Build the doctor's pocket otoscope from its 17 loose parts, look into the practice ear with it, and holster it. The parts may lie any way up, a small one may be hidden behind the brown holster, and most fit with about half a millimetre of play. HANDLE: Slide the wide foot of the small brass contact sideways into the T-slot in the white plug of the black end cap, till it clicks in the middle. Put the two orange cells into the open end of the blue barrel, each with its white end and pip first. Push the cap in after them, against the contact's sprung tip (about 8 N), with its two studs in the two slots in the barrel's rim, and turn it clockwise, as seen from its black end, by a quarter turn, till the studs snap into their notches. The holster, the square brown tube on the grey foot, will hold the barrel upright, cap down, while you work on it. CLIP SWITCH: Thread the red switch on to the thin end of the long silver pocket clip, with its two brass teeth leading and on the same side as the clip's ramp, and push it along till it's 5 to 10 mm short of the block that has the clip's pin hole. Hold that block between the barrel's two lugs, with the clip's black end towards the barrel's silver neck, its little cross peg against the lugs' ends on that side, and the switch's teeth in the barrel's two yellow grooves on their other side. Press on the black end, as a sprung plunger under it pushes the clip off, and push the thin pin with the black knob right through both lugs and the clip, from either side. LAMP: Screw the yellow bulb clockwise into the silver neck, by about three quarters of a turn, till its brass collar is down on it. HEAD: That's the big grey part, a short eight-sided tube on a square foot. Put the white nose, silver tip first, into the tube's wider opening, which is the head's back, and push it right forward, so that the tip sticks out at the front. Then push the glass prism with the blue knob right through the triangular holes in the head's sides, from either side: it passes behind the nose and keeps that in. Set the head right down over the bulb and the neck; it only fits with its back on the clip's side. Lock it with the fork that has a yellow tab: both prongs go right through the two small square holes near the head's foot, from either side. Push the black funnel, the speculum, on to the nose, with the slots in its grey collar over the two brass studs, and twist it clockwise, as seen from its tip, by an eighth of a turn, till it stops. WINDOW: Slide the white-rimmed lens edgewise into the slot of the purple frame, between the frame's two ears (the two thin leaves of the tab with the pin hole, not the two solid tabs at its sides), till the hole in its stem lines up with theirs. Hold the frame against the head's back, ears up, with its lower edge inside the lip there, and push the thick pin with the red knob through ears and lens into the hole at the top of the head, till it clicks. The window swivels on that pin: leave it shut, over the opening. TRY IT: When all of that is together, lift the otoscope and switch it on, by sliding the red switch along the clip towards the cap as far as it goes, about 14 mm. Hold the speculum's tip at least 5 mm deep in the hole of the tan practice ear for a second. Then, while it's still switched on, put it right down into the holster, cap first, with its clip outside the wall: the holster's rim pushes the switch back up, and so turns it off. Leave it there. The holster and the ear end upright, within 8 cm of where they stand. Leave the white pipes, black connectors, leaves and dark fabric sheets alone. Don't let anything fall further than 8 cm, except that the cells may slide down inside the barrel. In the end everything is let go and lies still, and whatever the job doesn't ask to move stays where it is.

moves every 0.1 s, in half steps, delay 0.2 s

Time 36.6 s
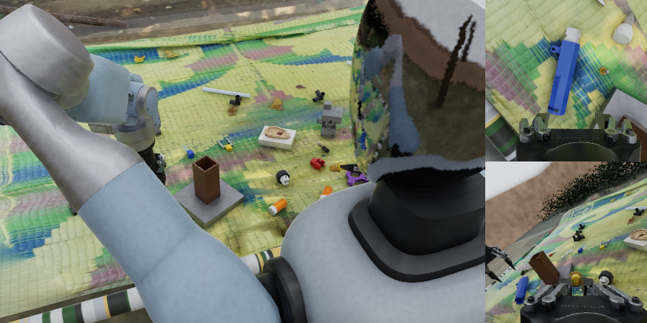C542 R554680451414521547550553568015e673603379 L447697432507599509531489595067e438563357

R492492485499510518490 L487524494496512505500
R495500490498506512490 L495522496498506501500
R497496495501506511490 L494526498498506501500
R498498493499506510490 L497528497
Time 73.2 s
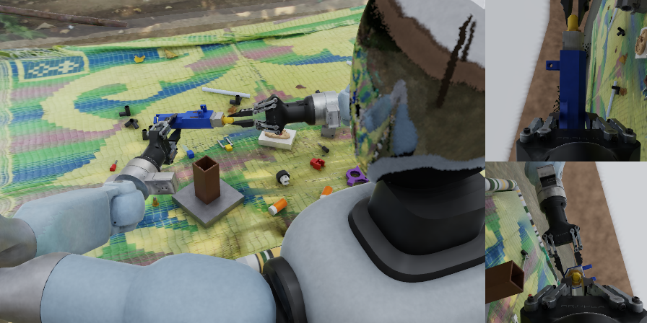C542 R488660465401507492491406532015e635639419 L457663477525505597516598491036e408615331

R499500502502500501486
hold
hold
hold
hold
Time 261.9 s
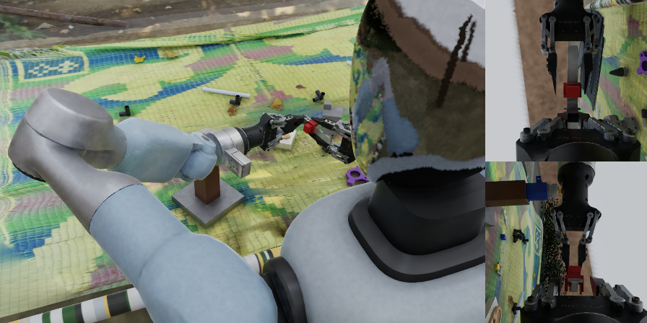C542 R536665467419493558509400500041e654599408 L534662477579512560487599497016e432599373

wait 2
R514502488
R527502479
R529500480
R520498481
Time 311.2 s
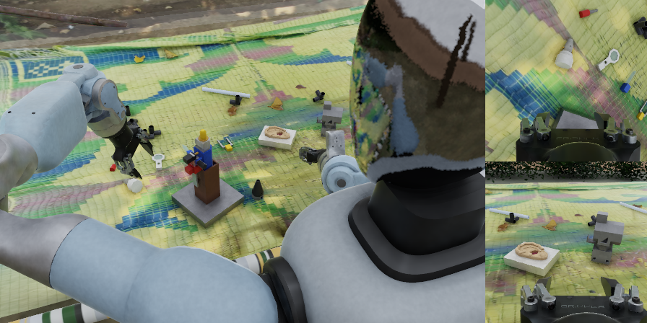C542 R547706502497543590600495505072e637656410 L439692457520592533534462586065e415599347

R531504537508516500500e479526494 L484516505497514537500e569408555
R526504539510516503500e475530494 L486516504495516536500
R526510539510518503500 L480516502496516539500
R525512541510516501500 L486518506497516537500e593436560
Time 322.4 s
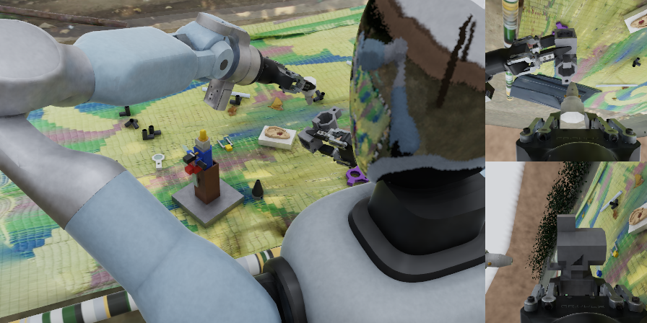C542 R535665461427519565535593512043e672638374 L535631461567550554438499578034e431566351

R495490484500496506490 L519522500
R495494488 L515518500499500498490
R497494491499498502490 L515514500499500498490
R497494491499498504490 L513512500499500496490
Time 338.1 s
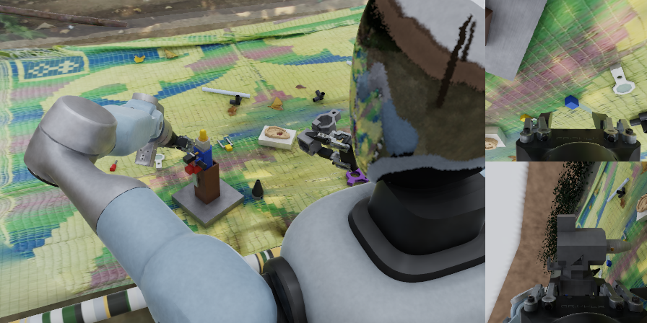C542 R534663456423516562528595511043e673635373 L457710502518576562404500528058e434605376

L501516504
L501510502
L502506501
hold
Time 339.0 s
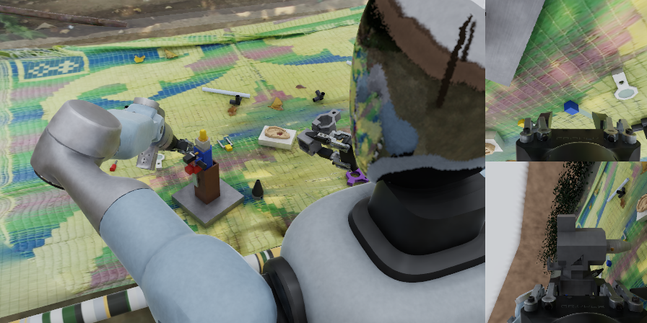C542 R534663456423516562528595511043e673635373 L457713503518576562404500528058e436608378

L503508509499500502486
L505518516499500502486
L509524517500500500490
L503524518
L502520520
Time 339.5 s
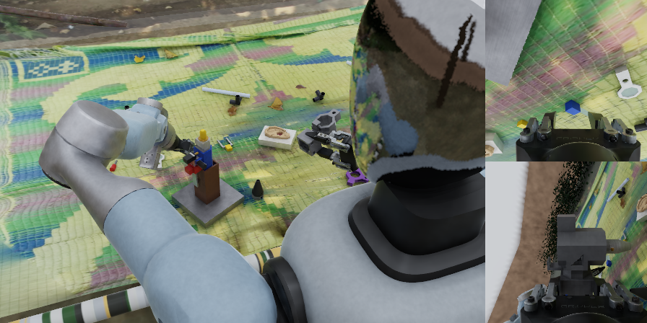C542 R534663456423516562528595511043e673635373 L458715505518576562404499528046e438610380

L503516518
L502512513
L500506506
L502506507
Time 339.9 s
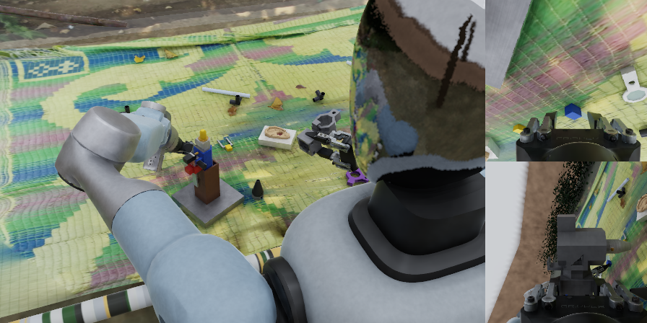C542 R534663456423516562528595511043e673635373 L459719508518576562404499528045e441614382

L501508509
L503512509
L501512509
L501508504
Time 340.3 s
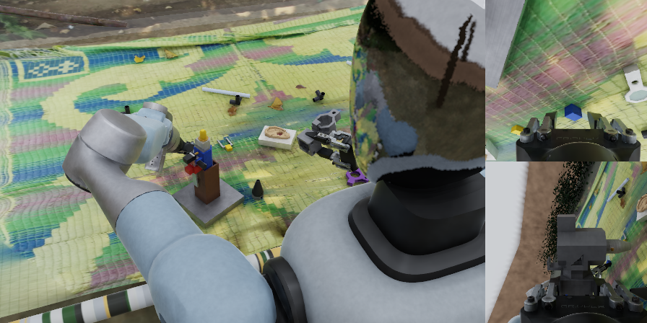C542 R534663456423516562528595511043e673635373 L459721510518576562404499528045e443616384

hold
hold
hold
hold
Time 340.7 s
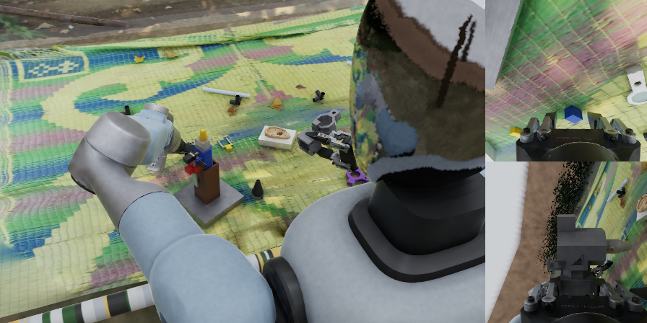C542 R534663456423516562528595511043e673635373 L460722511518576563404499528045e444618384

L500500500500502500460
L500500500500502500460
L498500501500500500467
L500500500500500500475
L500500500500500500475
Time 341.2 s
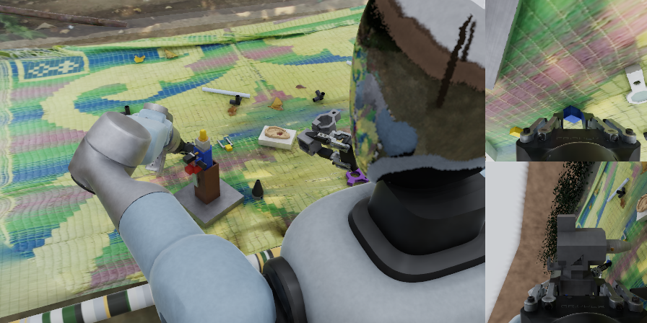C542 R534663456423516562528595511043e673635373 L460722511518576562404499529026e444618384

L501500498500500500475
L501502498
L502500501
L502500501
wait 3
L485468481499502502490
L471434464501504502490
L453442454503504505490
L460476448503506505490
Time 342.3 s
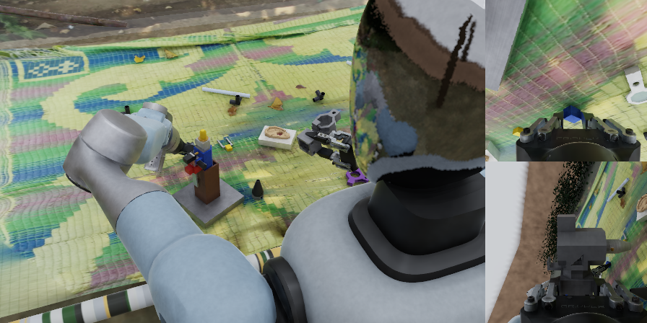C542 R534663456423516562528595511043e673635373 L460721509519576562404500529026e443616384

L462500438501506502490
L476498463
L473496465
L470496453499504502490
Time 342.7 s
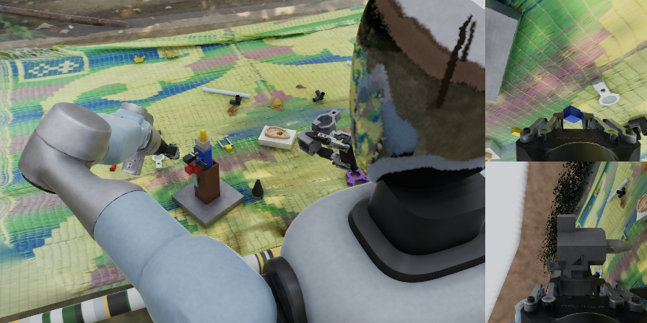C542 R534663456423516562528595511043e673635373 L449714498518576563405496532026e432606374

L449498440
L473498465e471496466
L477498466e473500465
L472496456
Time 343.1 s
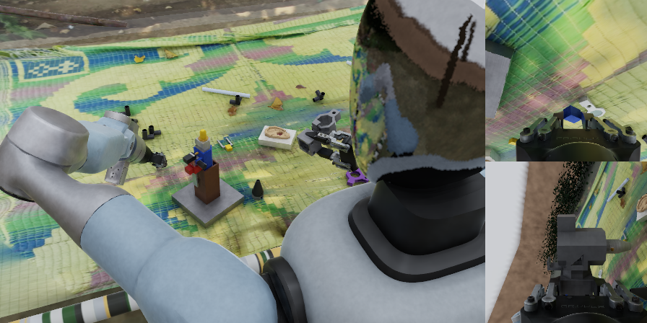C542 R534663456423516562528595511043e673635373 L441714489517576562406495533026e426603367

L459498450
L475498467
L484508476501500498490
L486514479
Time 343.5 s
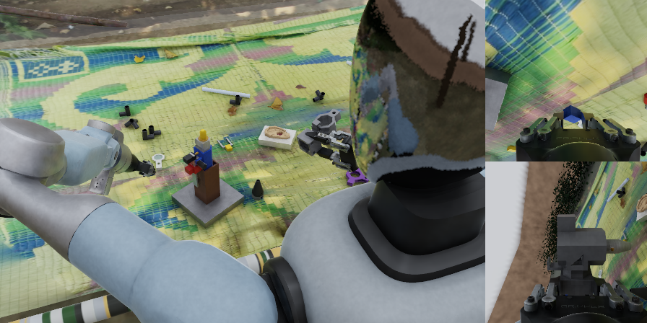C542 R534663456423516562528595511043e673635373 L435714481518576562406495533026e421603359

L484520476
L489518480501500498490
L492514485
L491512487
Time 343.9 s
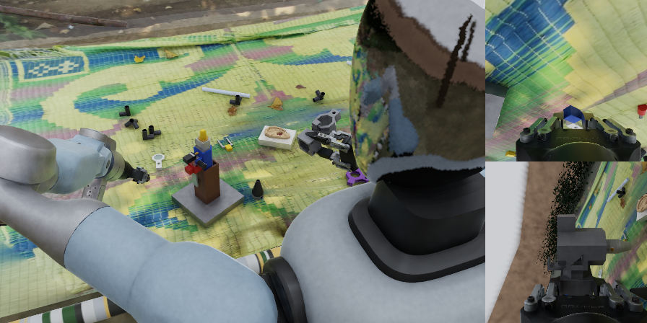C542 R534663456423516562528595511043e673635373 L432716478518575563406496533026e419604357

L493510488
L493510488
L493512488498498499490
L497510491
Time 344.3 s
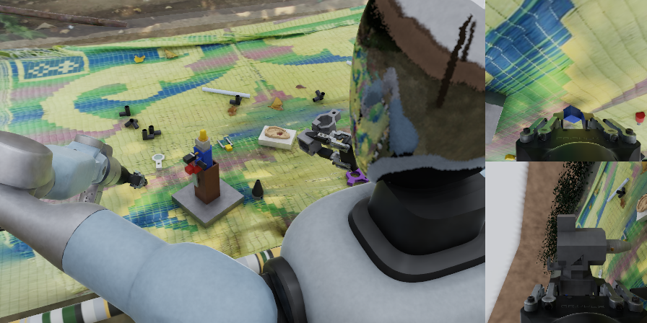C542 R534663456423516562528595511043e673635373 L430718475519575563406496533026e418604355

L500506494
L499504496
hold
hold
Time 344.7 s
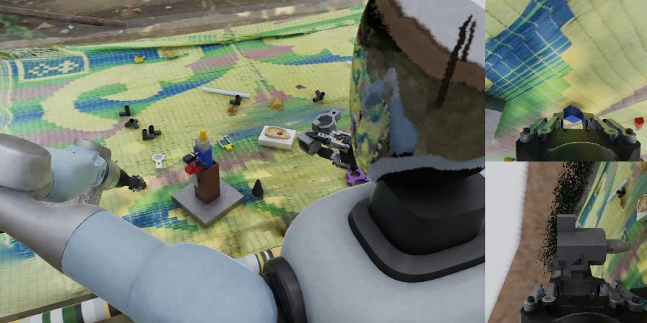C542 R534663456423516562528595511043e673635373 L430719474518576563405496532026e418605355

L499506498
L499512498
L500516500
L501516502
L501514502
L500500500
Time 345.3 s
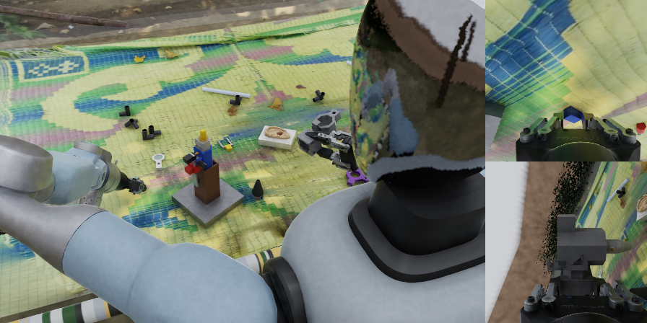C542 R534663456423516562528595511043e673635373 L430721474518576563405496532026e418606355

L500500500500500500490
hold
hold
hold
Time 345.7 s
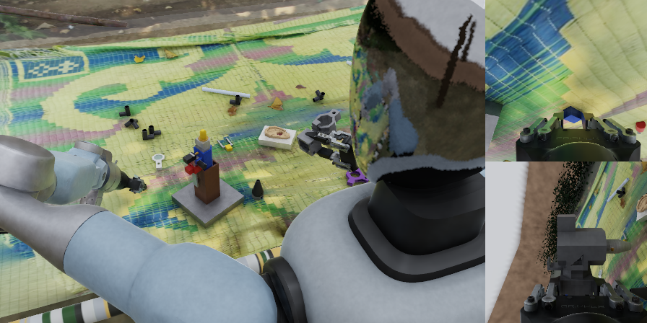C542 R534663456423516562528595511043e673635373 L430721475518575563405496532026e418606356

L500502500500500500516
L500502500500500500516
L500500500500500500514
L500498500500500500505
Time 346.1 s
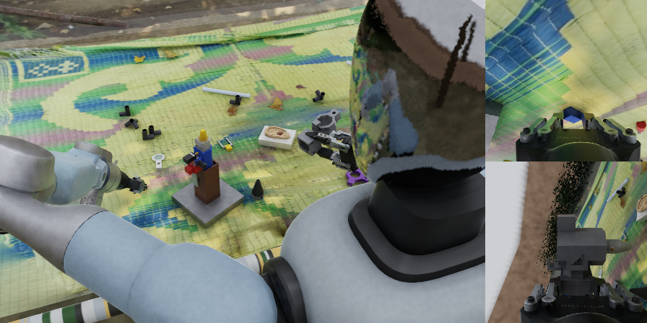C542 R534663456423516562528595511043e673635373 L430721475518575563405496532032e418607356

hold
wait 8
L496460486499494498507
L492418472498488493507
L496426484496478486500
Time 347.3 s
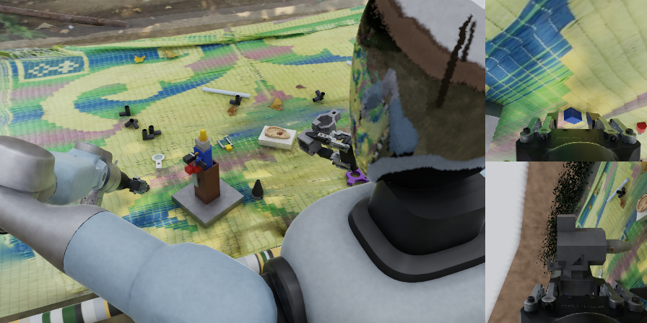C542 R534663456423516562528595511043e673635373 L430720474518576563405497531042e418606355

L506462494493472481500
L514488496492472479500
L507492498494470479500
L506494500493470481500
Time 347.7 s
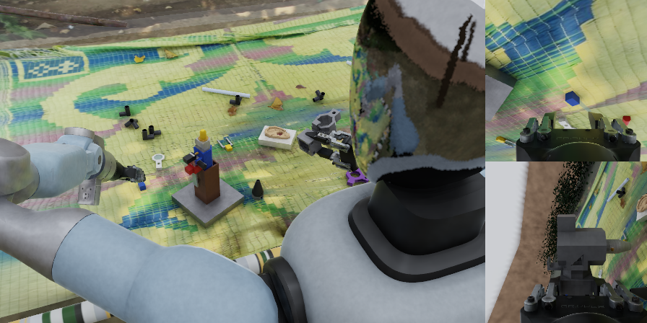C542 R534663456423516562528595511043e673635373 L428709471515577563401508514048e415600348

L509500497491470481500
L509498499494468479500e493520488
L507500498494468479500e491522487
L509500499494468479500
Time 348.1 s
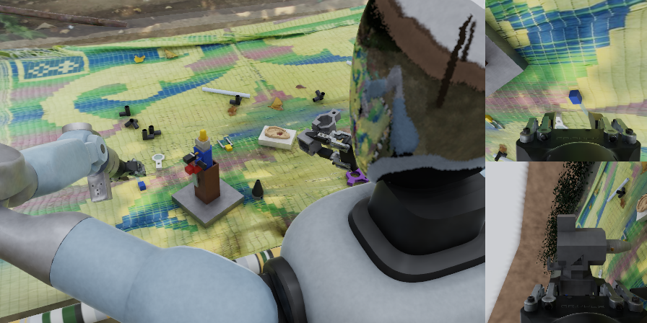C542 R534663456423516562528595511043e673635373 L428708471512578562403521493048e414601346

L508498500493470481500
L508498500493470481500
L504498499493468481500
L504498499495468482500
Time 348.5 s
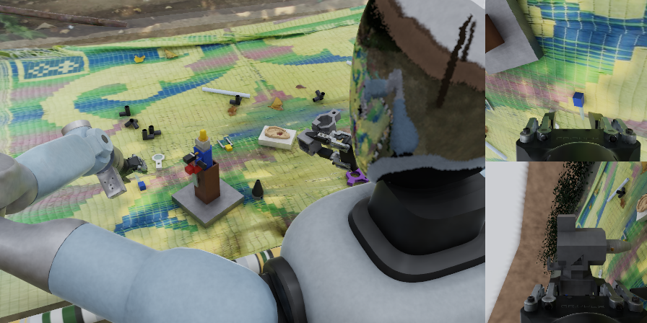C542 R534663456423516562528595511043e673635373 L429707471508580560413535466048e413604344

L504498499495468482500
L507498498496468480500
L506498500495468482500e496520493
L502500499495466482500e495522494
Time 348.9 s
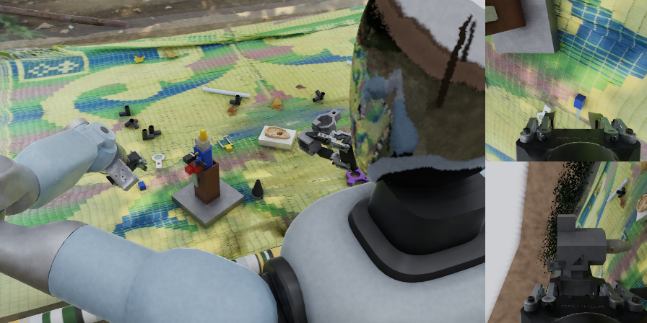C542 R534663456423516562528595511043e673635373 L429707471505581558430544445048e412605343

L506498500496466480500
L505498497495468482500
L504498499497468482500
L504498499497466482500
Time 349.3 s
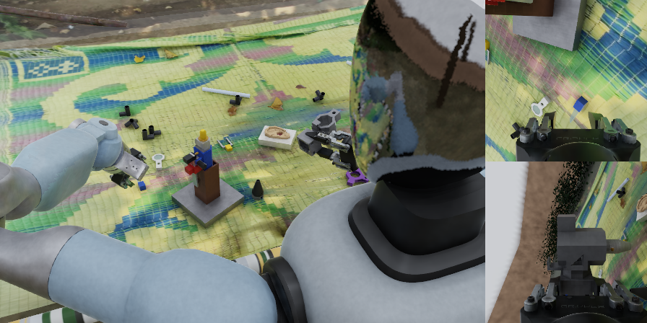C542 R534663456423516562528595511043e673635373 L428706471502583556452550428048e412608343

L505500497497466482500
L507498498497468482500
L505500497497468482500
L502498499497466482500e499522498
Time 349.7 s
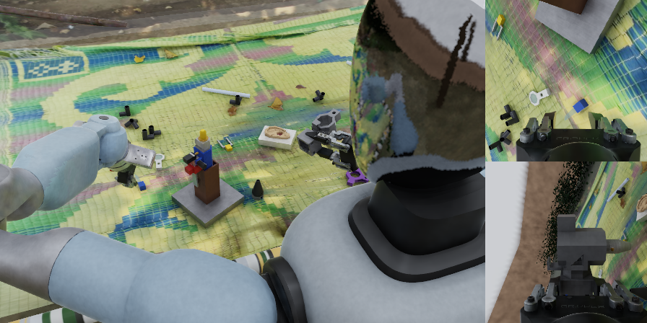C542 R534663456423516562528595511043e673635373 L428705470499584555479553418048e412610343

L503500497497466482500e499524498
L507498498498466480500
L505498497497466482500
L504498499499466483500
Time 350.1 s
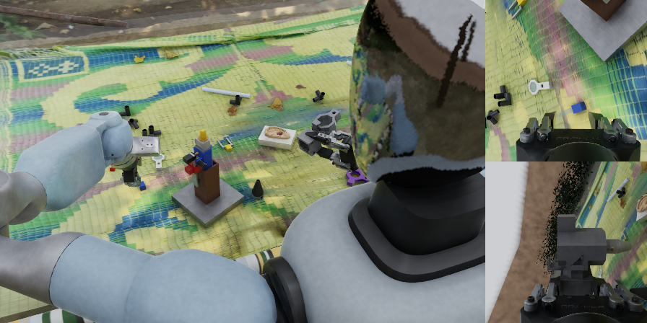C542 R534663456423516562528595511043e673635373 L428705470497585553507553415048e411613342

L507500498499466483500
L505500497499466483500
L506498500499468483500
L506498500499468483500
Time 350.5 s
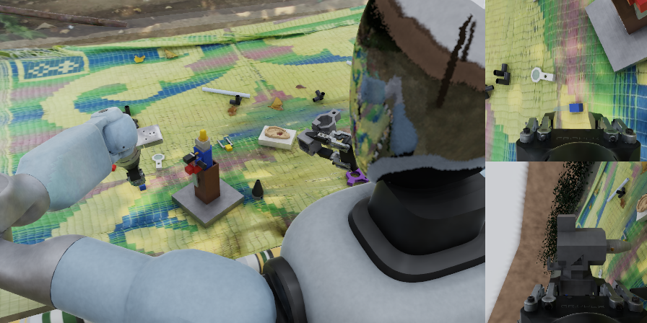C542 R534663456423516562528595511043e673635373 L427704469494586550535549420048e412615343

L504498499499466483500
L505498497501464484500
L501496498500466487500e519398535
L489494496499466491500e523408534
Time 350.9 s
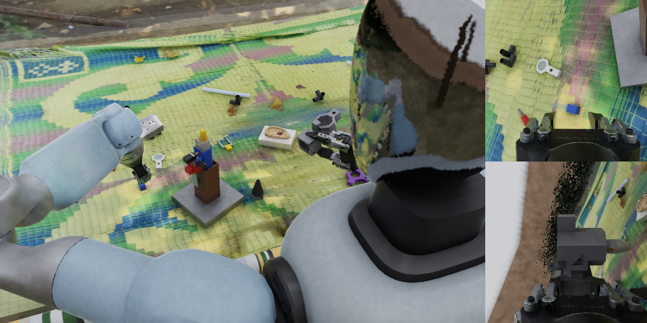C542 R534663456423516562528595511043e673635373 L429704468494587549561542432048e412615344

L489494496499466489500
L493496496499466489500
L497496497500466487500e518462518
L499496498502466488500
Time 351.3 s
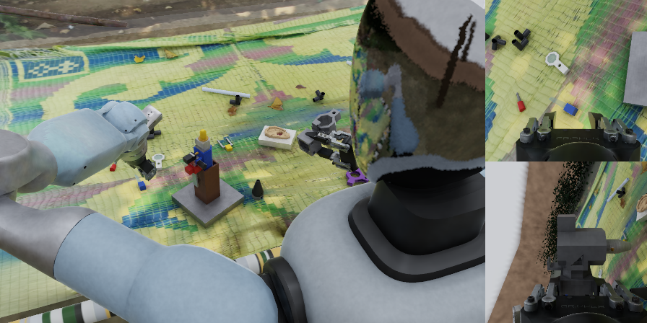C542 R534663456423516562528595511043e673635373 L429703467491588547580534451048e416600350

L495496496502466488500
L504498495500466485500e508490509
L502496499502466488500e509488511
L500494500504466489500
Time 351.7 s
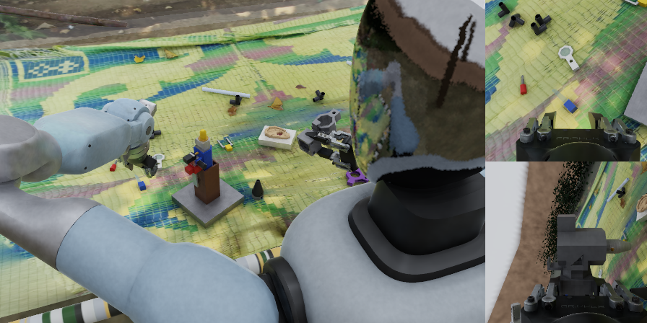C542 R534663456423516562528595511043e673635373 L429703466489589545593525475048e417596352

L501498498502466486500
L502498499502466486500e509488511
L501498498504466487500e512480514
L496494499503466490500
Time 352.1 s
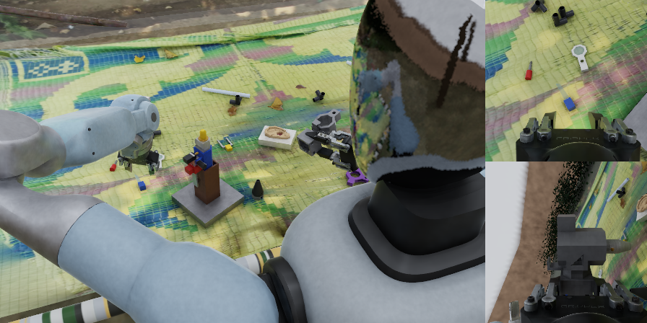C542 R534663456423516562528595511043e673635373 L429702465486589543599515500048e418595353

L497498497502464488500
L503502503504464487500
L499508504504466489500
L498522506502478492500
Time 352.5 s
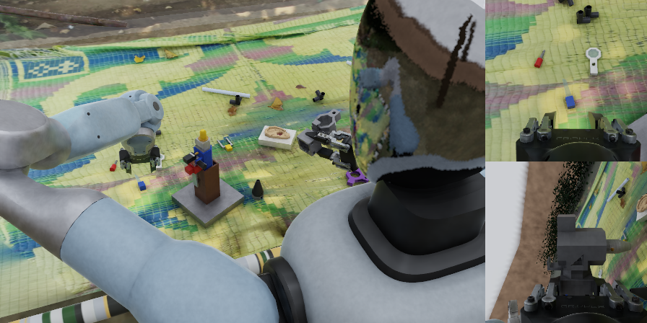C542 R534663456423516562528595511043e673635373 L429701464484590541596505527048e420594355

L497528510501488496500
L496530505501492498500
L496524505501494498500
L497520503
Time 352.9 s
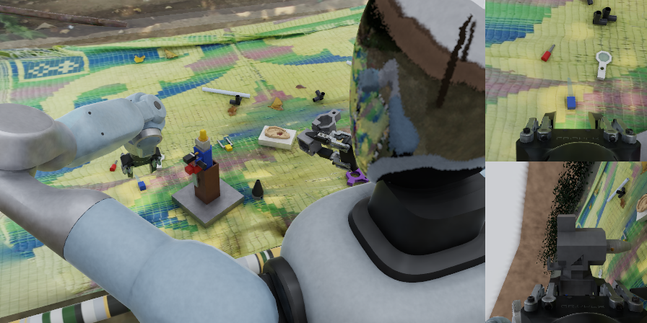C542 R534663456423516562528595511043e673635373 L429705465482590541591500541048e421596357

L498518506501496498500
L498516506
L499516504499496498500
L499516504e499522504
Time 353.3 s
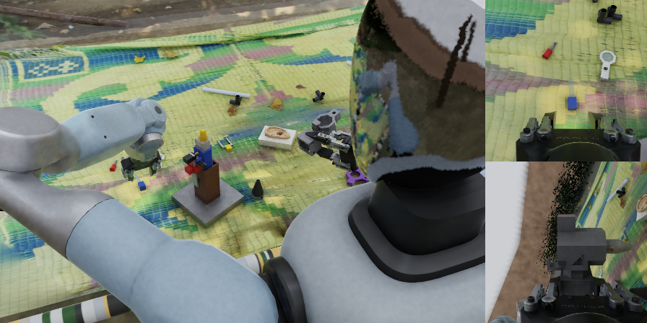C542 R534663456423516562528595511043e673635373 L428709466482590541590499543048e421599359

L499510504e496522501
L500508500
hold
hold
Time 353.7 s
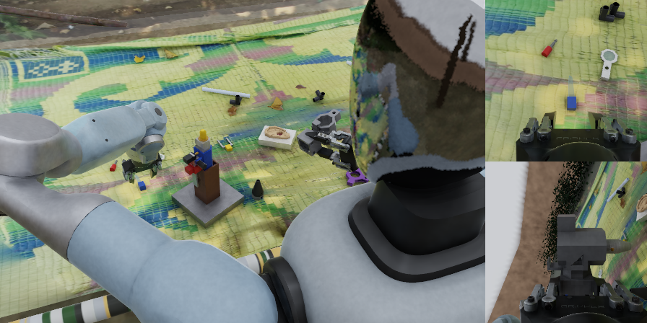C542 R534663456423516562528595511043e673635373 L428711466482590540589498545048e421601359

hold
L496514505498500501486
L495522511494498500486
L496528513494498500490
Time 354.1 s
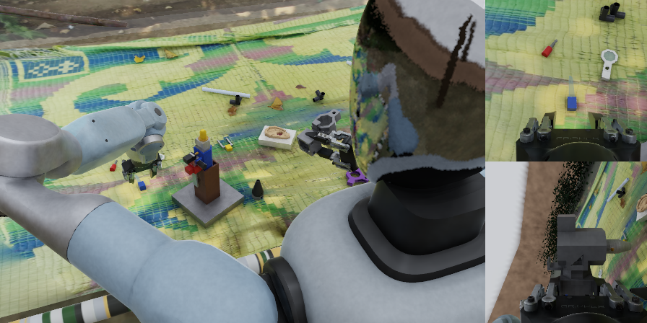C542 R534663456423516562528595511043e673635373 L428711467482590540589498545046e421602360

L491528516494498500500
L495518509
L494514506
L496516507e504520507
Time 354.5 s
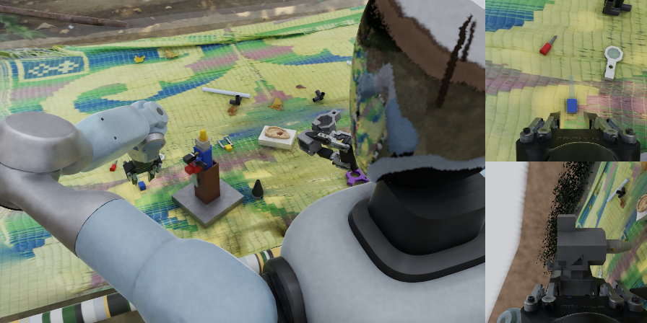C542 R534663456423516562528595511043e673635373 L427716469481592536589500546034e424605365

L498520506498500501500
L501512504
L499510504
L496512505498500499500
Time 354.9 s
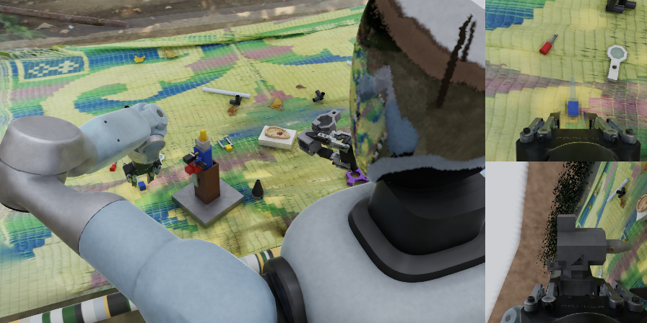C542 R534663456423516562528595511043e673635373 L426719470481592535589501546034e425607366

L498516506
L498514506
L497510503
L498506499
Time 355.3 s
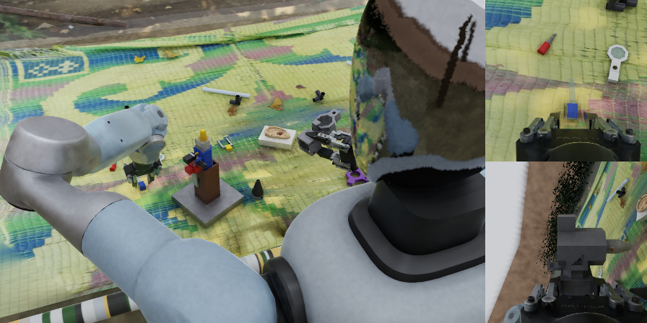C542 R534663456423516562528595511043e673635373 L426721471481592534589501546034e426608368

L500502500
hold
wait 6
L501502498498500499466
L500502500498500499466
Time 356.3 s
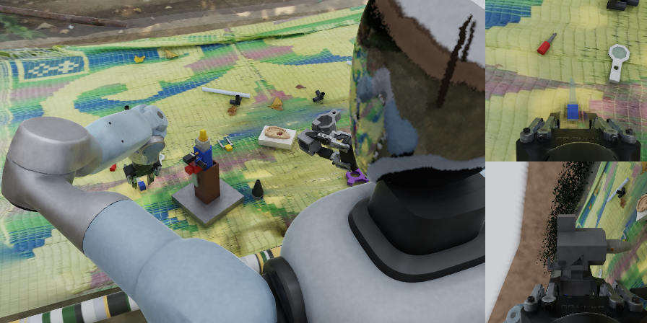C542 R534663456423516562528595511043e673635373 L426722472481592534589502546034e427609368

L500500500500500500478
L500500500500500500485
L500500500500500500485
L500500500500500500485
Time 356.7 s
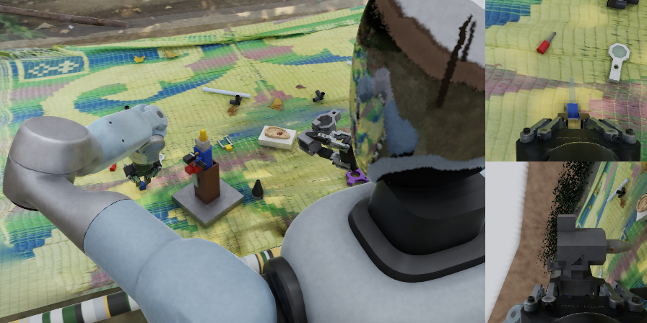C542 R534663456423516562528595511043e673635373 L426722472481592533589502546015e427609369

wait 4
R496498499505494497490 L502470507504504499490
R494496498508488494490 L504440514509506497490
R497492503511484493490 L504420520512506495490
R499492504508490494490 L506448514509504499490
R500492506510490495490 L517456526514510496490
R494490500513482491490 L526452537521516492490
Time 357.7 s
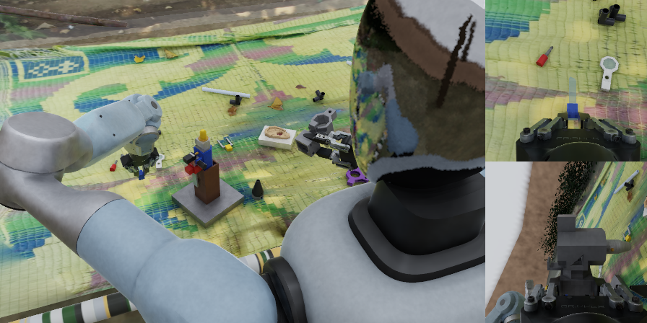C542 R533663456418516556530594518043e674632374 L426713474484591538590498543015e424605365

R498492508511486493490 L517452534519512491490
R498490508511488493490 L524454532519514491490
R495490503513482491490 L533448537523520492490
R496488505512486493490 L526452531519516493490
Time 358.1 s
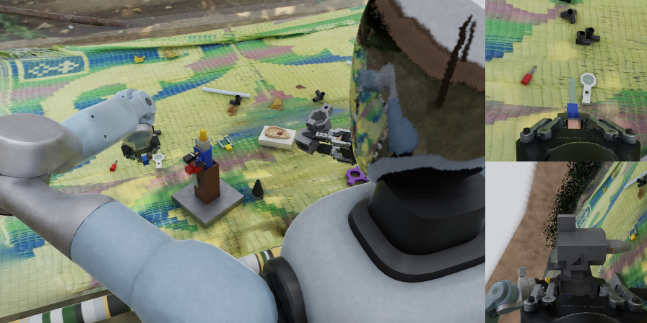C542 R532662455414517548533590527043e674631375 L430705481493586550594489533015e422603361

R499490510511486493490 L531452528517516493490
R493490502513482491490 L539444531519520493490
R498488508512486495490 L530452526516516495490
R497490503510486495490 L533450521516518495490
